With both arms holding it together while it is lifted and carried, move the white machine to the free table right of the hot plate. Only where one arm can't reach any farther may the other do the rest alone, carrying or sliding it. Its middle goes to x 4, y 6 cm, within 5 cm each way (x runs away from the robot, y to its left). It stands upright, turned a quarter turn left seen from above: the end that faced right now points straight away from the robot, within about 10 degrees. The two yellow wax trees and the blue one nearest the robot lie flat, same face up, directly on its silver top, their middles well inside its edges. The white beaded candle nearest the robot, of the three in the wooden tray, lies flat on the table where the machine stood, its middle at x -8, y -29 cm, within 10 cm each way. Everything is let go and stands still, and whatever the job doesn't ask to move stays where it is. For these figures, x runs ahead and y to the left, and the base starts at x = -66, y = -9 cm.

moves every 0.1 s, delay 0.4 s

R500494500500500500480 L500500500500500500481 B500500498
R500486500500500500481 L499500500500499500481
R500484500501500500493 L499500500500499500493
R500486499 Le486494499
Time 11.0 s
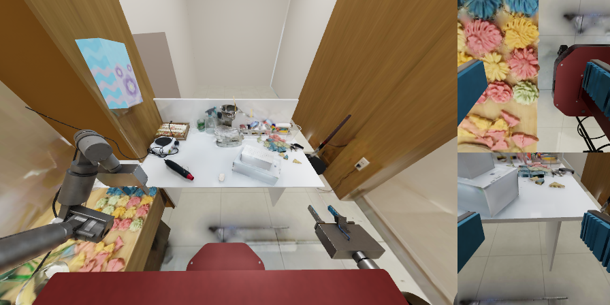C545 R596633302501534594600501498074e588600166 L399636321499600499600501499075e384605282 E500543

R500486499e517495498 Le482492498
R500485500e525495499
R500486500
R500487500
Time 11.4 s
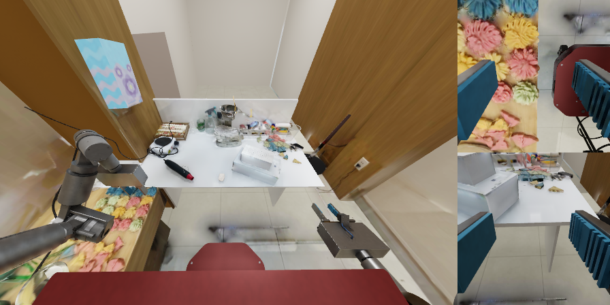C545 R596629302501534594600500499056e590599166 L399636321499600499600501500058e383605282 E500543

R500486500e544484507 Le481487495
R500484500e523482505 Le479483492
R499483500
R499484500
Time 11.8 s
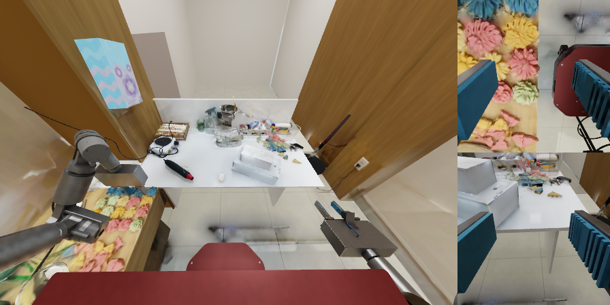C545 R596623302502534594600501498056e599597166 L399636321499600499600501500058e380603282 E500543

R499484499 L501502500
R499485499 L500503499
R499485500 L500504499e490488490
R499484500 L500505500e492488490
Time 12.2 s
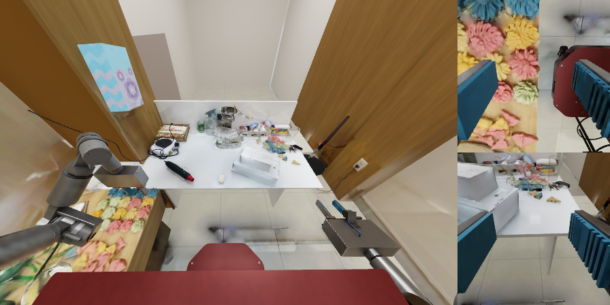C544 R596621301500534594600500500056e613594167 L399638316499600500600501502058e377602274 E500543

R499483500 L500504500
R499484500e507484502 L500505500
R499485499e507483502 L500506500
R500484500 L500506499
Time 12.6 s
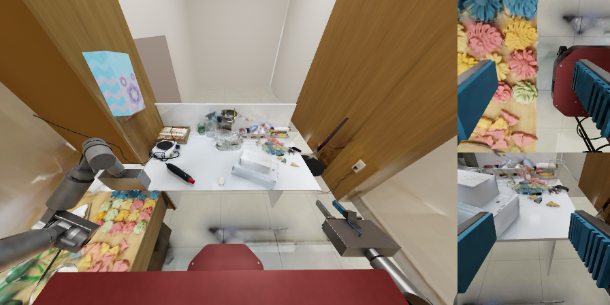C545 R597622306501534594600500499056e613595172 L400644323499600500600501501058e375605279 E500543

R500485500 L500506500
R499485500 L500505500
R499484500 L499505500
R499484499 L500505500
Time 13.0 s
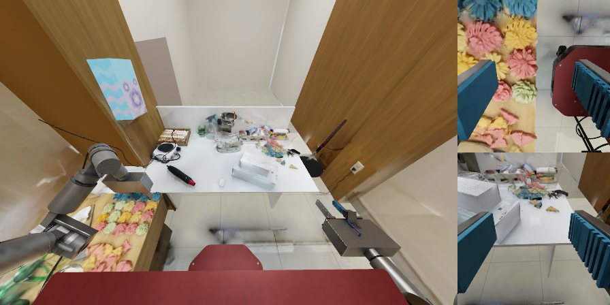C544 R594619303500534594600500500056e613592169 L398647318499600500600501502058e372604271 E500543

R499484499 L500505499
R499484500 L500506499
R499484500 L500506500
R499485500 L499505500
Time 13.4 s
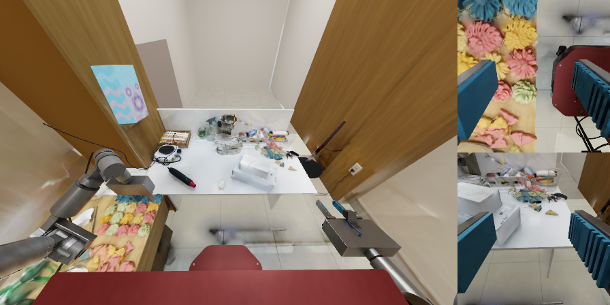C544 R598622306500534594600499500056e617595173 L402655322500600500600500502058e376608273 E500543

R499485500 L499505500
R499485499 L500506500
R500484499 L500506500
R500484500e506482502 L500506500
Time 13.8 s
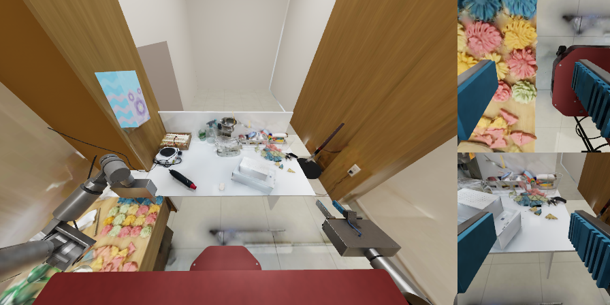C545 R598623308498534594600500502056e620596175 L401662319499600500600501504058e377612267 E500543

R499484500e507483502 L500505499
R499485500 L500505499
R499487500 L500506500
R499491499 L500507500
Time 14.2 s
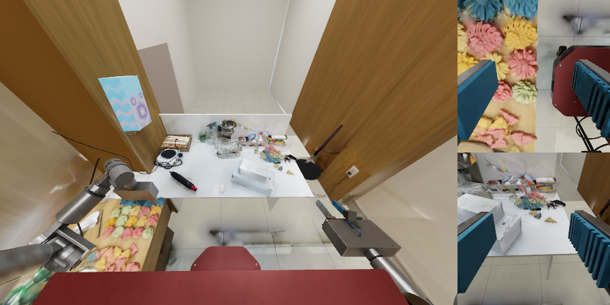C544 R598627305500534594600500500056e617600172 L401672321499600500600501502057e376617268 E500543

R499491499 L500506500
R499490500 L500505500
R499490500 L500503500
R499491500 L500503500
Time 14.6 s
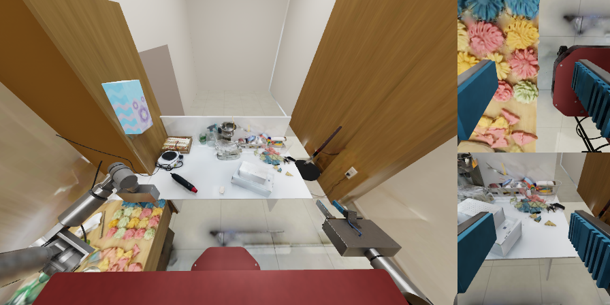C545 R598624305501534594600500499056e618596172 L401674322499600500600501502057e375615267 E500543

R499492500e516489507 L500504500
R499492500e515488507 L500503500
R499493500 L500503500
R499493499
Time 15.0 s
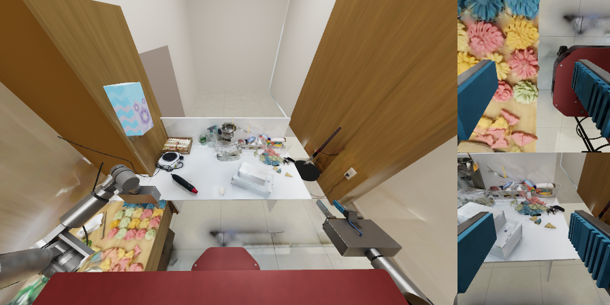C544 R597620306500534594600500500056e621593174 L400674321499600500600501502057e375613265 E500543

R499494499 L500503500
R499495500 L499503500
R499495500
R499496499 L500502500
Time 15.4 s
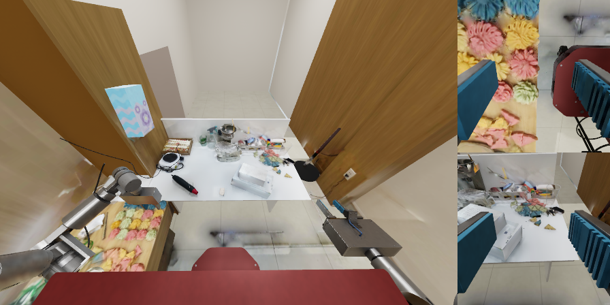C544 R597620305500534594600500500056e625592175 L399677321499600500600501502057e375614265 E500543

R499496499 L500502500
R499495500
R499496500e506495503
R499496500
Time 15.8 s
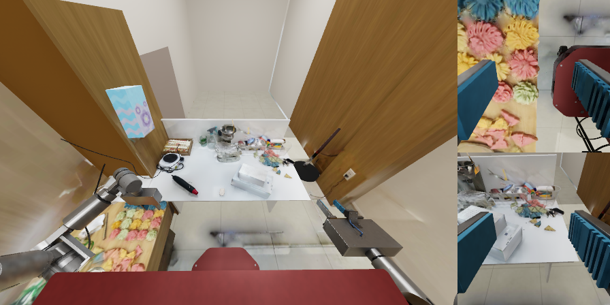C544 R597620305500533594600500500056e627591176 L399678321499600500600501502057e375614264 E500543

R498497500
R499497499
R499496499
R499496500
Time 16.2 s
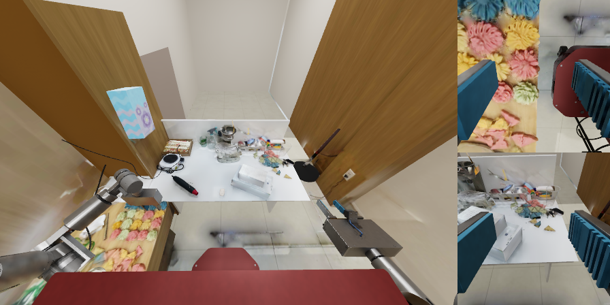C544 R598620307501534594600500499056e629591179 L400680324499600500600501502057e376614266 E500543

R499497500
R499497500
R499496500
R499497499
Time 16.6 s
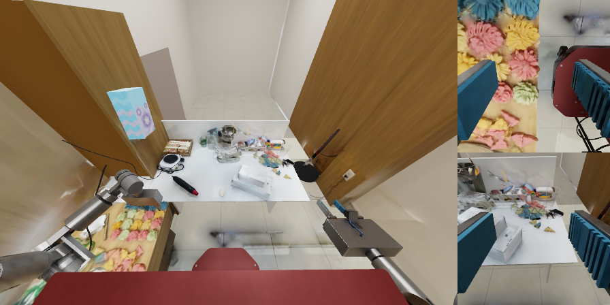C544 R598620307501533594600500499056e630590179 L400681324499600500600501502057e376614266 E500543

R499498499
hold
R498499500
hold
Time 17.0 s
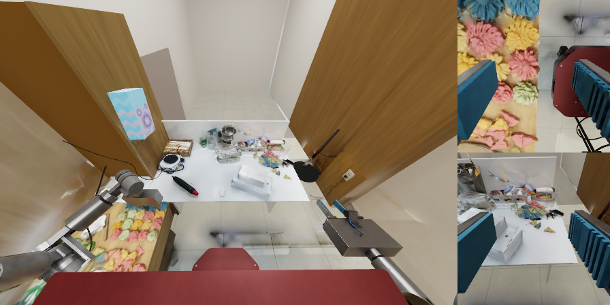C544 R598620307501533594600500499056e630591180 L400682324499600500600501502057e376615266 E500543

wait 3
R500501500500501501500e499501500
R501504501499503505500e498504502
R503509503498505509500e496508503
R504514504498508514500e493513505
R503519505497511518500e492517507
R501524506496513521500e489522510
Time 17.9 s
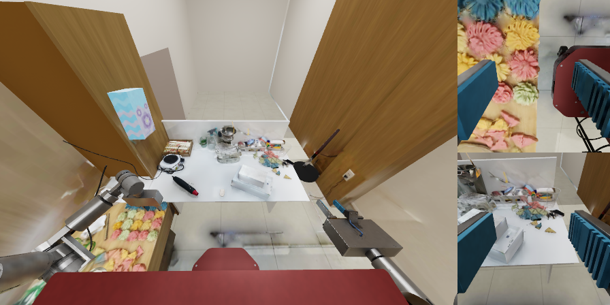C544 R598620307501533594600502499056e630591180 L400682324499600500600501502057e376615266 E500543

R499527506496514525500e488524512
R495531507495516528500e486525515
R489535508494517529500e484529520
R481536509493517531500e483529524
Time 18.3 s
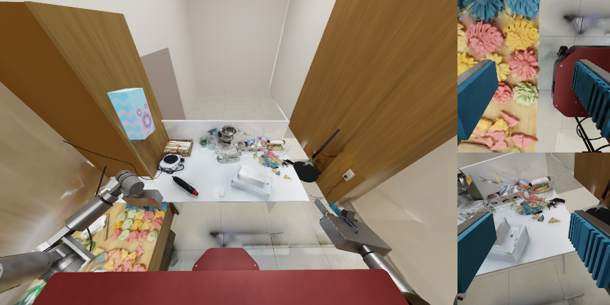C544 R599627309505538592596524485056e627597182 L400682324499600500600501502057e376615266 E500543

R474539509492517533500e481529527
R467538510491517533500e480528530
R459536509489516532500e479527534
R451533509488516532500e478525538
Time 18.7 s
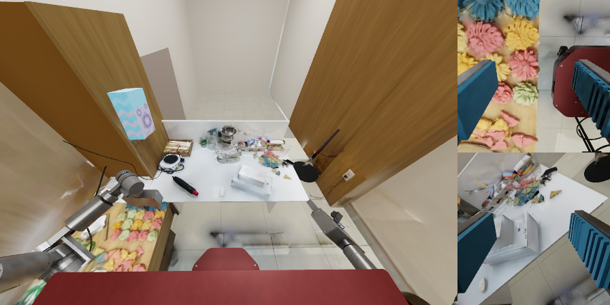C544 R597640311509547588575555463056e622607188 L400682324499600500600501502057e376615266 E500543

R445530508487515531500e478523541
R440525506485514528500e477519543
R438519504484513526500e476516545
R437513501484511523500e477511543
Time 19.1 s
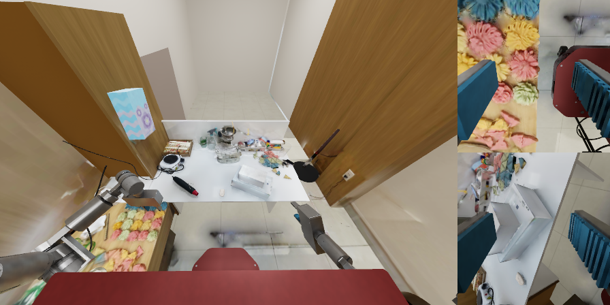C544 R580659315501565576521574437056e612620203 L400682324499600500600501502057e376615266 E500543

R439508497484510520500e478507544
R442504495484509517500e478504544
R447500493484508513500e478500543
R453497491484507509500e478497542
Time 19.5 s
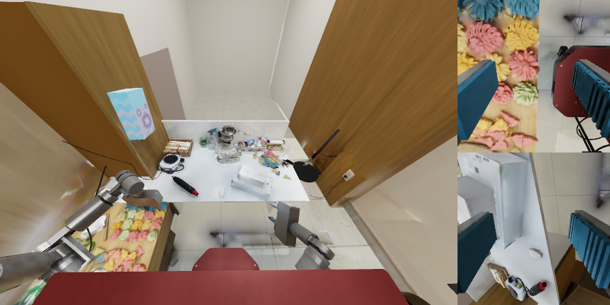C544 R558669317488577563481560423056e604628219 L400682324499600500600501502057e376615266 E500543

R459495489485506506500e480494539
R465494488487505504500e481492536
R473493488488505502500e484491531
R479493489490504500500e485490528
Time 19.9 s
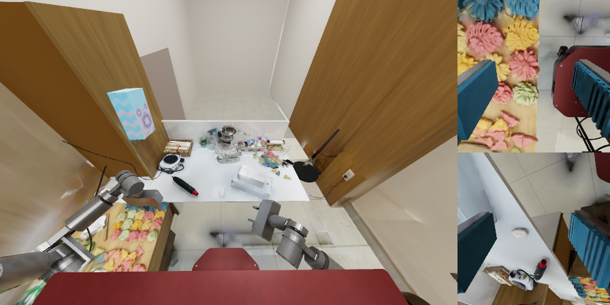C544 R531672314474587543454528416056e593630239 L400682324499600500600501502057e376615266 E500543

R484492492492504499500e487490524
R488494492493503498500e488491520
R492495494495502498500e491492515
R495496495497502499500e494494511
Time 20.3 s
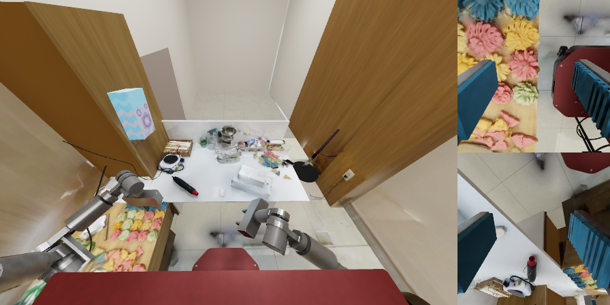C544 R518670309472591529446510416056e586627253 L400682324499600500600501502057e376615266 E500543

R497497498498502499500e497496506
Re497498503
hold
hold
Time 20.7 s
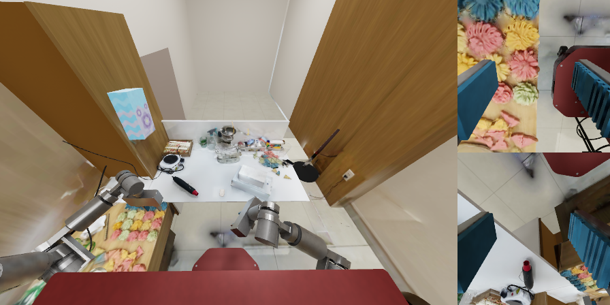C544 R512667305475595520442501419056e581624261 L400682324499600500600501502057e376615266 E500543

hold
hold
L496501500501501500500e498500498
L485505500503502502500e492500492
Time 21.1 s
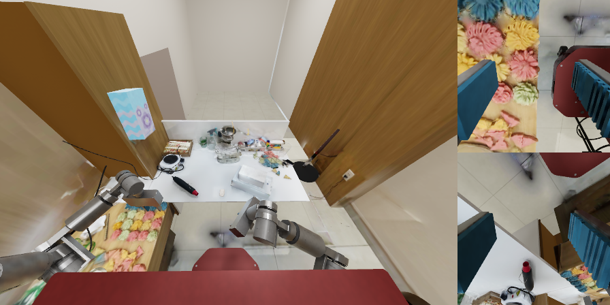C544 R512667305476595518441501419056e580623263 L400682324499600500600501502057e376615266 E500543

L469509500505503505500e485499485
L453512500507506508500e479497478
L440511500508509512500e473494472
L432506500509513515500e469489468
L428499501510518517500e466483464
L429490502510524519500e465477464
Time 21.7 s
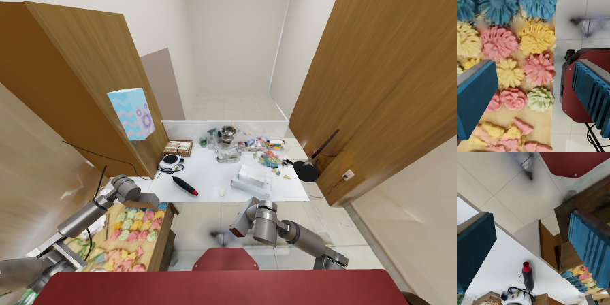C544 R512667304476595518441501419056e580623263 L394685323496600504600504498057e373615262 E500543

L436481505509530522500e465470466
L451474509507535523500e467465472
L470472512504540522500e470460479
L493472514502543521500e474458487
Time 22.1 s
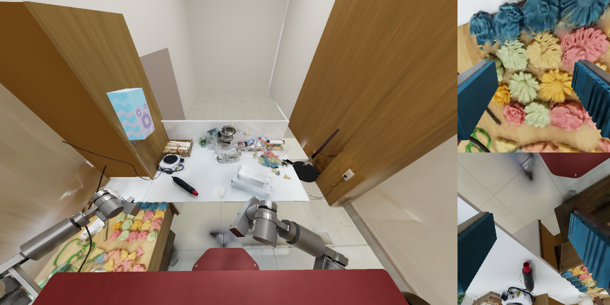C544 R512667304476595518441501419056e580623263 L366688324478595521594526480057e360611249 E500543

L516476511500547520500e478457495
L536484506497548517500e483459502
L550492498496547514500e487463508
L559498489496545511500e491468512
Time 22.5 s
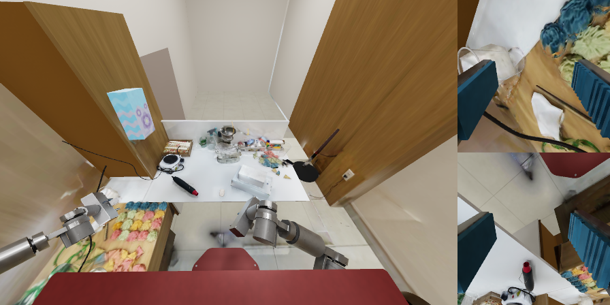C544 R512667304476595518441501419056e580623263 L345676329467580550552559438057e345594236 E500543

L562504480495543509500e495473515
L558507475494537506500e497479517
L550507473495531503500e499484516
L536505478497522501500e500489511
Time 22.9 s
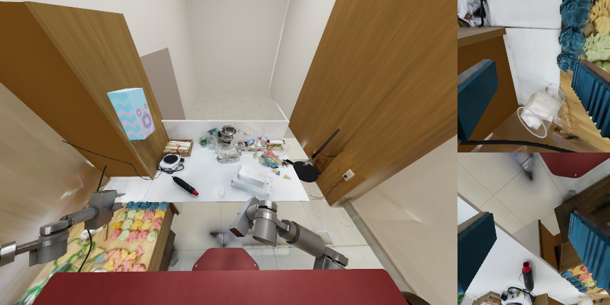C544 R512667305476595518441501419056e580623263 L361670330490577563484562423057e338578237 E500543

L522504485498513501500e500495507
L507501495499504501500e500499503
hold
hold
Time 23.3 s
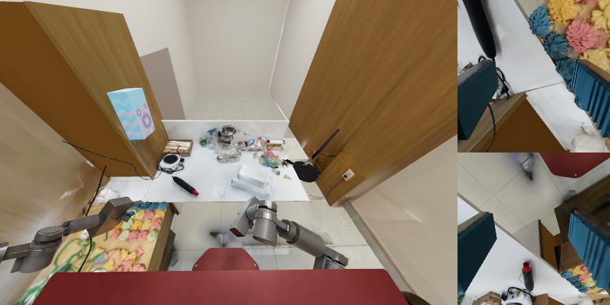C544 R512667305476595518441501419055e580623263 L383672322514581558445555437057e336569242 E500543

hold
hold
L500499501500501501500e500499501
L498499505501506503500e500496504
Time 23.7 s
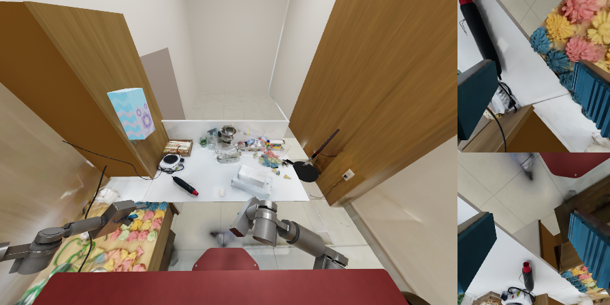C544 R512667305476595518441501419055e580623263 L388673318520582554437553443057e337568244 E500543

L496498509503511506500e501492508
L495496513504517509500e502489512
L497495517505523512500e504487517
L499495520505528514500e506486521
L505497518505533515500e508487525
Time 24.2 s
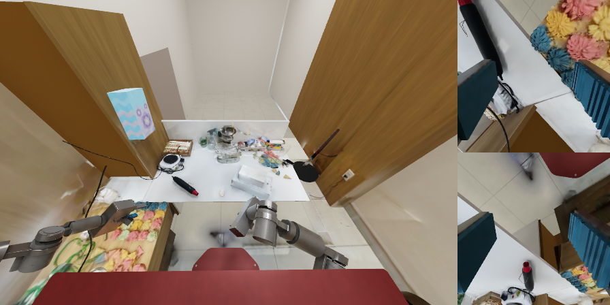C544 R512667305476595518441501419055e580623263 L388673320520582554433552447057e337567246 E500543

L508496521505536516500e510487529
L514496521505540517500e513490532
L521497520505542517500e516493533
L529498518505543516500e520495536
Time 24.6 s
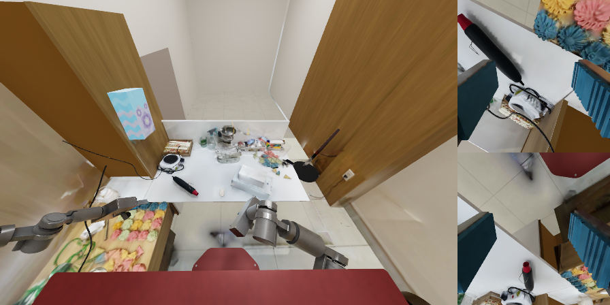C544 R512667305476595518441501419055e580623263 L387671327525582552410539481057e339562253 E500543

L536499515504544515500e523500536
L542500512503544513500e526506535
L547500507503544511500e529510534
L551500502502543509500e531513531
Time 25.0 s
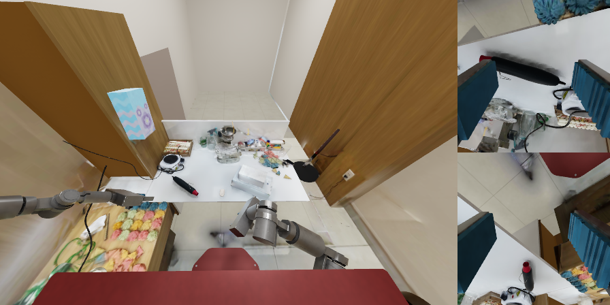C544 R512667305476595518441501419055e580623263 L394670336532586540410514541057e345559267 E500543

L554500498501541507500e534518529
L556500492501538504500e534520524
L555499487500535502500e535522521
L553498483499532500500e534524516
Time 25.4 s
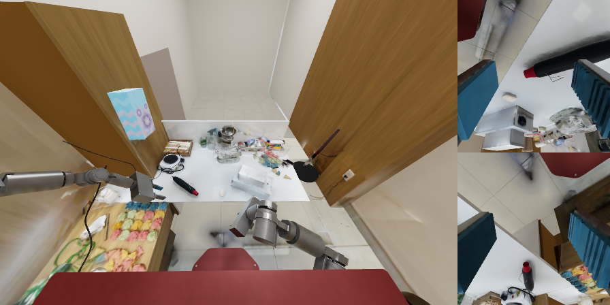C544 R512667305476595518441501419055e580623263 L413670341536591521454497589057e356562282 E500543

L550498479498528498500e533524512
L546497476497525497500e532523509
L541495476497522496500e529521506
L535496475497519495500e525519503
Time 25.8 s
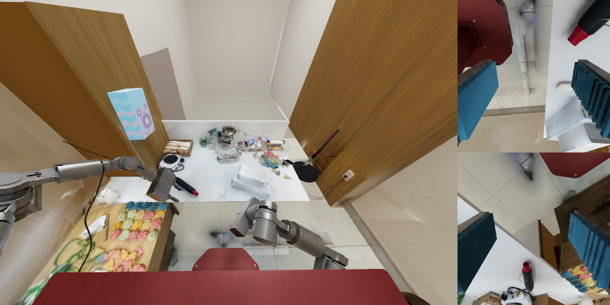C544 R512667305476595518441501419055e580623263 L437670337537593501509496599057e371571292 E500543

L528496476496515496500e522516501
L521496481497511497500e518512501
L515496486498509497500e513508500
L508497493499505498500e508504500
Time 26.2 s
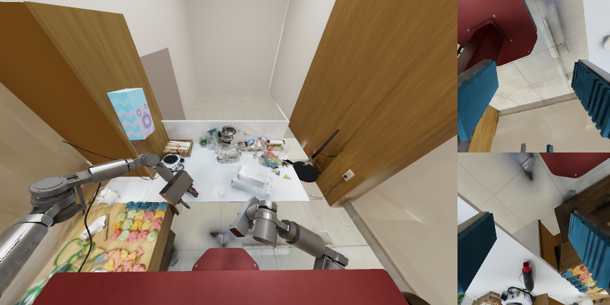C544 R512667305476595518441501419055e580623263 L456669327539590482544498590057e384581296 E500543

L502499499e503500501
hold
L498499502
L498499502
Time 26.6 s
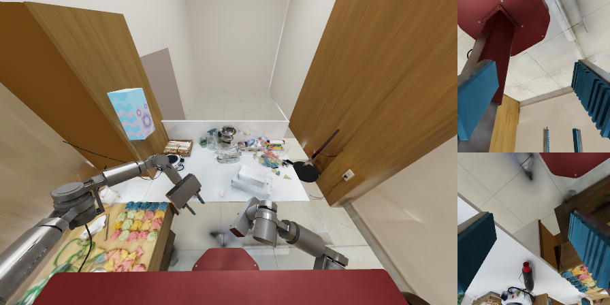C544 R512667305476595518441501419055e580623263 L464667319541587473556500583057e390587296 E500543

L499499502
hold
B505500495
B510501490
B514502486
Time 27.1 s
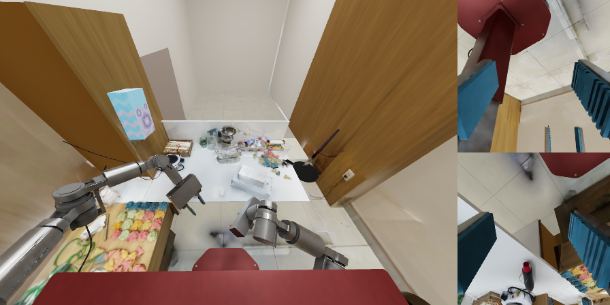C544 R512667305476595518441501419055e580623263 L465667319541587472557500582057e391587296 E500543

B517502483
B518503482
B518503482
B518503482
B518503482
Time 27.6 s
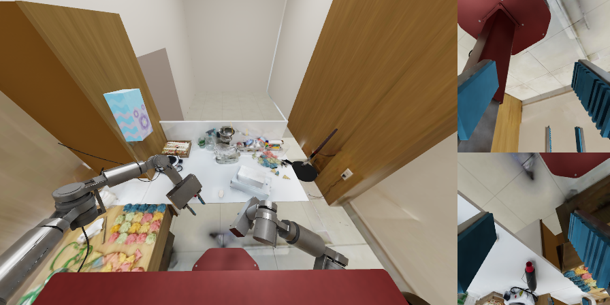C544 R513667305475595518442501418055e582623264 L467668318541587472556500583057e392588294 E500543

B518503482
B518503482
B518503482
B518503482
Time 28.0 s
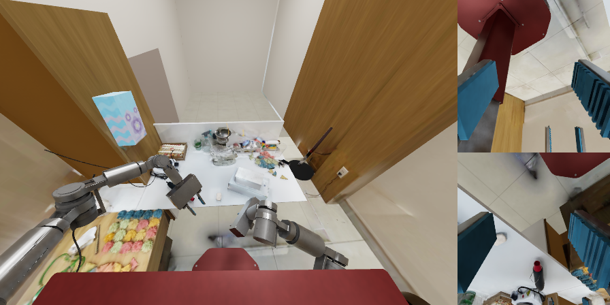C544 R512670305476595519440501420055e580625263 L466670319541587471558500581057e392590297 E500543

B517503482
B517503482
B517503482
B518503482
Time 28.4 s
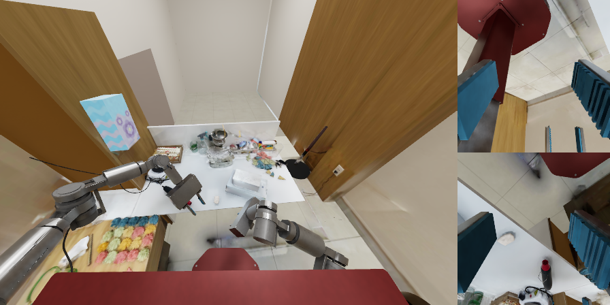C545 R512667305476595518441501419055e580622263 L466667318541587472557500582057e391587295 E500543

B518503482
B518503482
B518503482
B518503482
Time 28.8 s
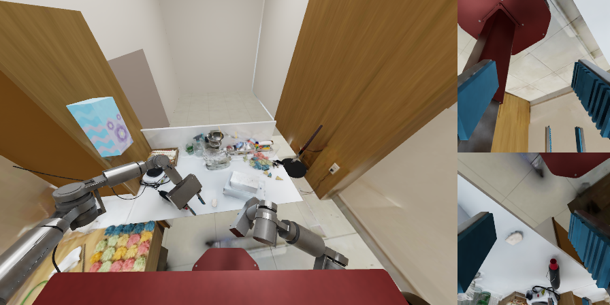C545 R511669303476595519441501419055e579624261 L465669317541587471558500582057e390589294 E500543

B518503482
B518503482
B518503482
B518502482
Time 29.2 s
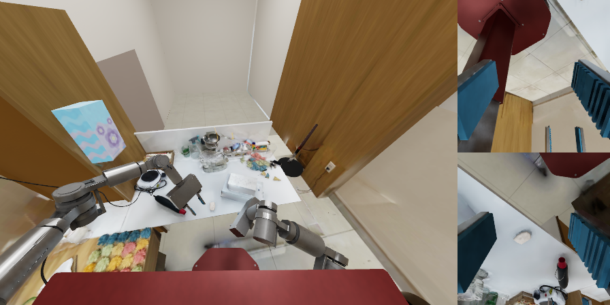C544 R512666304476595518441501419055e581622262 L466666318541587472557500582057e391586294 E500543

B518502482
B518502482
B518502482
B518502482
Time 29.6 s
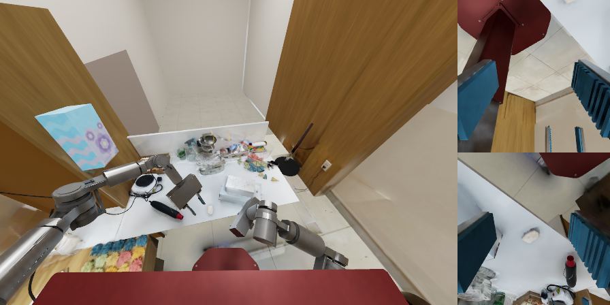C545 R509663302476595519441501419055e577619260 L463664316541587472558500582057e388584293 E500543

B518502482
B518502482
B518502482
B518502482
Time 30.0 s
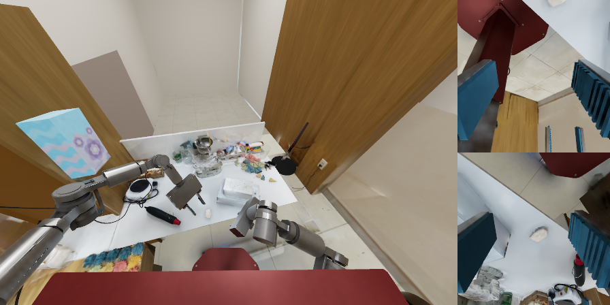C544 R510664299476595519441501419055e578619257 L464664313541587471558500582057e389584291 E500543

B518502482
B518502482
B518502482
B518502483
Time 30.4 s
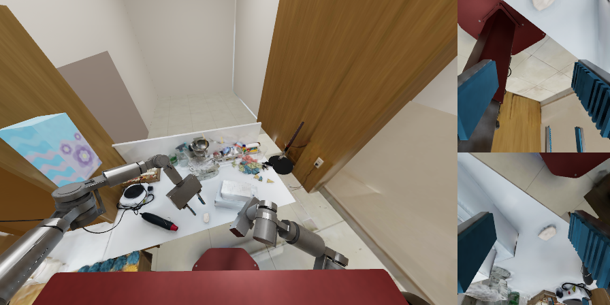C544 R511668304475595518442501419055e580624263 L464668317541587472557500582057e390588293 E500543

B518502482
B518501482
B518501482
B518502482
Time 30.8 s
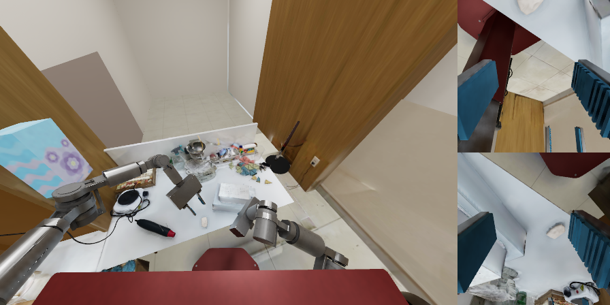C544 R511666301475595518442501418055e580622260 L465667314541587472557500582057e391587290 E500543

B518502482
B518502482
B518502482
B518502482
